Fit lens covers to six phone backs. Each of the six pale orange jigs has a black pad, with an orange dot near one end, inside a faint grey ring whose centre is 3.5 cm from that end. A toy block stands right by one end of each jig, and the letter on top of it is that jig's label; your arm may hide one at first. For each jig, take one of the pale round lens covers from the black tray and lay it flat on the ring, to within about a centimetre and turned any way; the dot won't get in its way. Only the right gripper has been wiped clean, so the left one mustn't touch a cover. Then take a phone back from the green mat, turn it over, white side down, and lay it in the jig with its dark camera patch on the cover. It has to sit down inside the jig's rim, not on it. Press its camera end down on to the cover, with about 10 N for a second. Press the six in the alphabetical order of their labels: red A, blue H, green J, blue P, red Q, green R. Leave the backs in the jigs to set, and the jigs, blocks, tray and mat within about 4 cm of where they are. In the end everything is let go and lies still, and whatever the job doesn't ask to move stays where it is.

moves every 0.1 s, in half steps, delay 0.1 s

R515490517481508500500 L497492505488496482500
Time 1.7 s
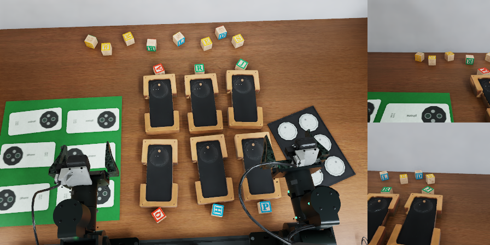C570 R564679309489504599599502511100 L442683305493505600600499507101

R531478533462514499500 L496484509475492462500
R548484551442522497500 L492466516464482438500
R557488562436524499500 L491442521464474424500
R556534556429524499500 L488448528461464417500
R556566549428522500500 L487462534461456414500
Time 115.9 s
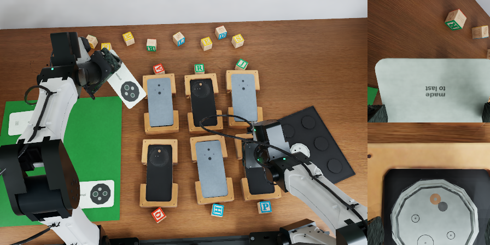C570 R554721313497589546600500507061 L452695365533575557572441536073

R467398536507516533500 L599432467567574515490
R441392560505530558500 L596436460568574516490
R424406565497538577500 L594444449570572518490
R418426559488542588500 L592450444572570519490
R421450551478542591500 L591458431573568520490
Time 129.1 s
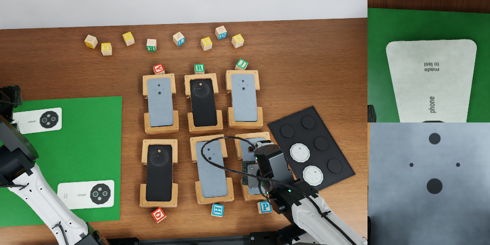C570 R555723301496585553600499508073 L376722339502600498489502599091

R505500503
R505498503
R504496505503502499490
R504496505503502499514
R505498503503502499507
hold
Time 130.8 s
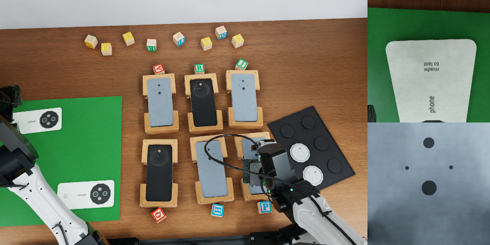C570 R557723302497584554600500505080 L376722339502600498490502599091

R504498501
R504498501
R504498501
R504500501
R504500501
R504500501
R504500501
R504500501
R503500502
R503500502
R503500502
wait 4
R499476512512502503514
R495450523524502507514
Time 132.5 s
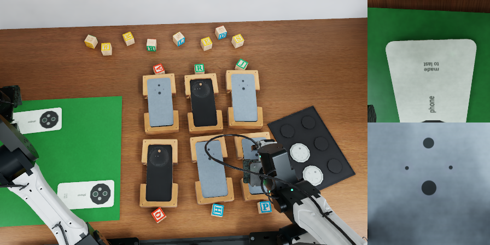C570 R557723302498584554600500504083 L376722339502600498490502599091

R491454521523500508507
R482474509512496510500
R476494515502492508500
R471496526501492510500
R466494533498490511482
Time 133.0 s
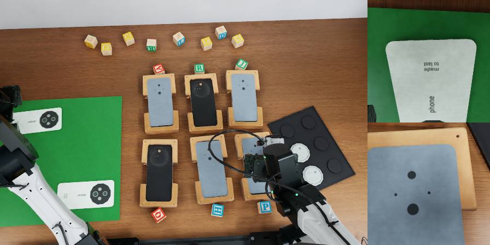C570 R560717306502578563600498500093 L376722339502600498490502599091

R465488535498488511482
R462482540499484512468
R459480545499482512476
R455484542497480512466
R455486540497480512477
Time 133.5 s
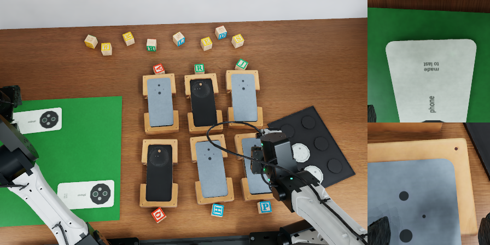C570 R560719310505581558600495498053 L376722339502600498490502599091

R456490531500482514476
R456494523502482516486
R458494516502484516493
R460490514502484516500
R460486514504486515500
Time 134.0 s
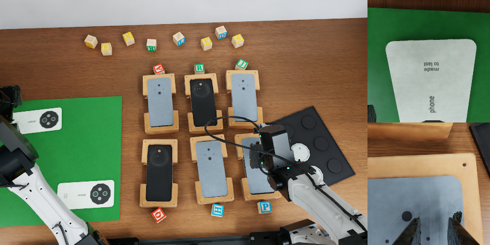C570 R560721314504583555600495501016 L376722339502600498490502599091

R460484514504486515500
R460486514504486515500
R461486512503486514500
R465496506499486512500
R474508500494490508500
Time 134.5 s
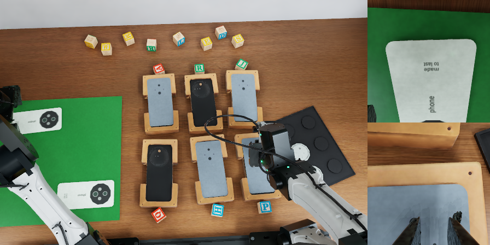C570 R558720315501582557600497502016 L376722339502600498490502599091

R483520493489492505500
R487522491491494503500
R491524482489494502500
R494526472486496500500
R497536462481496500500
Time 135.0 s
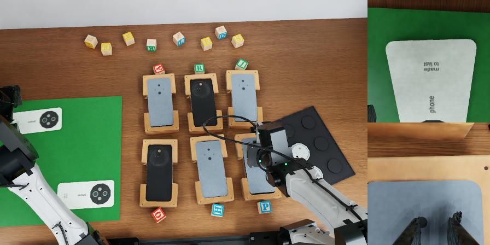C570 R557722315500585553600498504016 L376722339502600498490502599091

R499546451477496499500
R499546451477496499500
R499542454478496500500
R498540456481496500500
R498540456481496500500
R498540456481496500500
R499542454479496498500
R499542454478496500500
R498540456481496500500
R498538456481496500500
R498540456481496500500
R498542456479496498500
R499542454478496500500
R498540456481496500500
R498538456481496500500
R498540456481496500500
R498540456481496500500
R499542454479496498500
R499542454478496500500
R498540456481496500500
R498540456481496500500
R493518478492496502500
R489496502502496504500
R486476507510496507500
R484452513519496508500
R496428514519496508500
R507418507511496505500
R560444504506500499522
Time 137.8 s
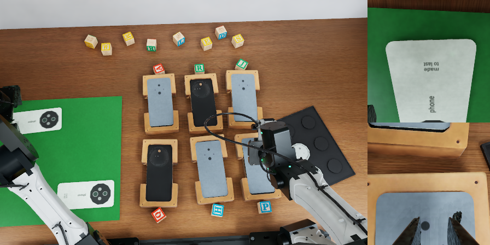C570 R557716316498582558600499504016 L376722339502600498490502599091

R608472504509502494522
R638502495505500489529
R636520487500494486519
R606548477491488492520
R580574469481484497512
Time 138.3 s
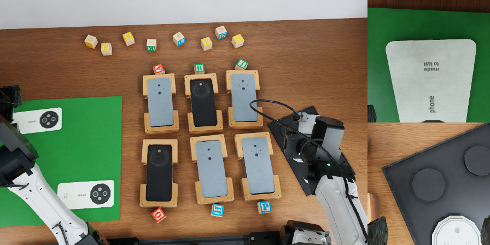C570 R582709318510578562599494491056 L376722339502600498490502599091

R529586464474480507506
R492584466474482514500
R476554479484484513500
R478530486492490509500
R483514489497494508500
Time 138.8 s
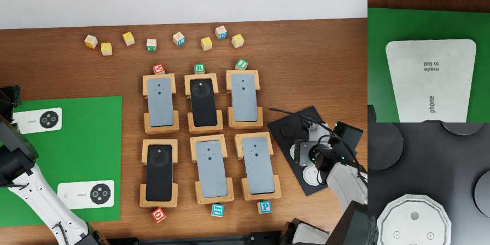C570 R594722314507586550600494497067 L376722339502600498490502599091

R485512490498496506500
R485512490498496506500
R485512490498496506500
R488512490498498506500
R489510491
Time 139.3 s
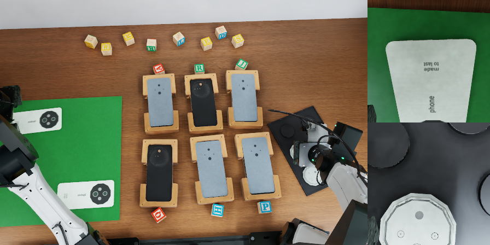C570 R593723313505586550600495499067 L376722339502600498490502599091

R494506494
R498504496
hold
hold
hold
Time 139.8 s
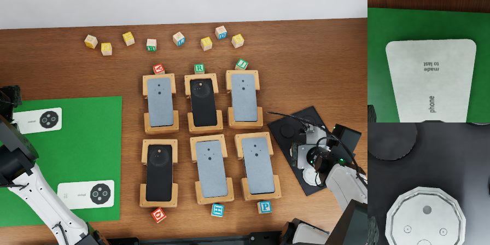C570 R592724312503587550600497499067 L376722339502600498490502599091

hold
R498512496494500501500 L503518499
R497524491491500503500 L504534498500498500500
R494530487487500506500 L506544494
R494528487488500504500 L510548488
R495522489491500503500 L509544489
R497518491491500503500 L510544488495498497500
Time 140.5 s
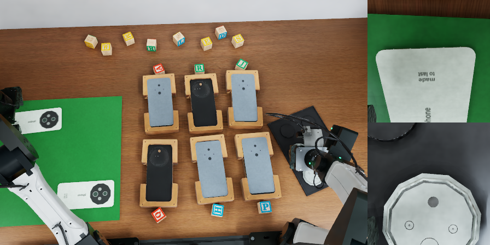C570 R591728310501590544600499500067 L375725339500600500490500599091

R497512493494500501500 L510536488495498497500
R499510494 L510530488493498496500
R499510494 L509522489495498497500
R499510494 L508522491
R497510493 L509522489495498497500
R497510493 L509522489495498497500
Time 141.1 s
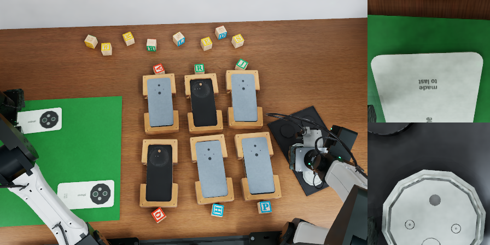C570 R590729310500590543600500499067 L375728339500600500490500599091

R499510494 L508518491
R499510494 L505512496
R497510493 L504508498
R499510494 L503508499
R499510494 L503508499
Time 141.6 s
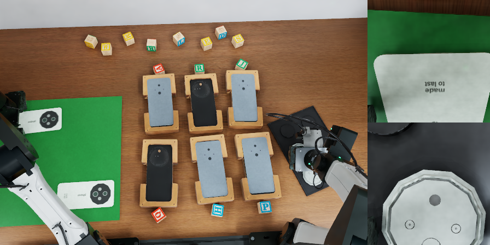C570 R590729310500590543600500499067 L376730338501600499489501599091

R497510493 L501508498
R499510494 L501506498
R499510494 L501506498
R499510494 L501506498
R497510493 L501506498
R499510494 L501506498
R499510494 L501506498
R497510493 L501506498
R499510494 L501506498
R499510494 L501506498
R499510494 L501506498
R499510494 L501506498
R499510494 L499506497
R499510494 L499506497
R497510493494500501476 L501506498498500499472
R499510494494500501476 L501506498498500499472
R498510492494500501488 L502504497498500499487
R498510492494500501492 L501504498498500499491
R498510492494500501492 L502504497498500499491
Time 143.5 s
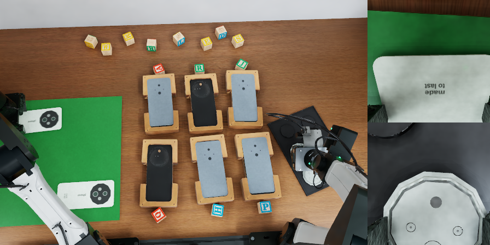C570 R591729310500590544600500500052 L376730338501600499488501599073

R498510492494500501492 L502504497498500499491
R498510492494500501490 L502504497
R498510492494500501490 L502504497
R504484505505500496490 L501504496
R509458516516500491490 L501504496
R504432515514500493490 L502480497
R499410512512500493490 L502456497
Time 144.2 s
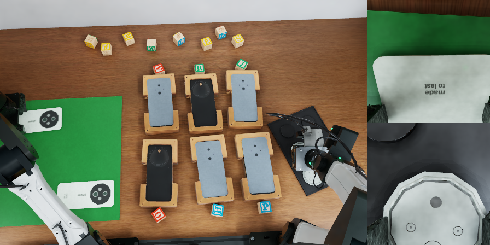C570 R591727310501589545600500500052 L376730338501600499488501599073

R460406514509500497490 L500430500
R426400528513502494490 L488408514507500504490
R391422524513504499490 L485400519509500508490
R378446518511512502490 L487400520509500508490
R374462513508520506490 L489426517510500507490
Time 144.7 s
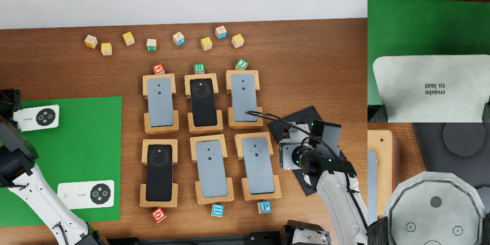C570 R577715310497589546600499507052 L377721336504600495488505599073

R374468510506524506490 L487454516510500507490
R374466513508528506490 L492476509507500504490
R372464516510528507490 L494476508505500503490
R370466515509530508490 L494476508505500503490
R369466517511528509490 L493476510505500503490
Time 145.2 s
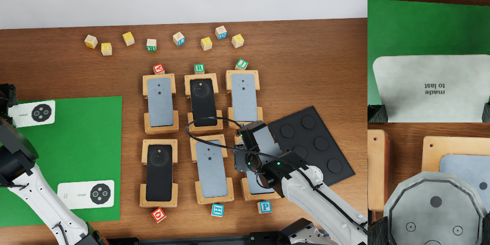C570 R543714308493590544599503511052 L376714337503600497488504599073

R364466518512526510490 L494480508505500503490
R360466515512524510490 L498488506
R357466513511522512490 L502496501
R354466514511520512490 L500496500
R352466513511518512490 L500496500
